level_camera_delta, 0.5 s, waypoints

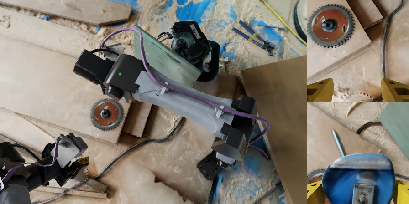R -107 575 241, -13 88 46, 96 1 27, 68. L -225 600 15, 43 81 40, 69 0 -73, 47. Camera 770, -1 96 27, 100 1 0

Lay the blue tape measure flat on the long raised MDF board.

R430540510496473500494 L512492492499501499501
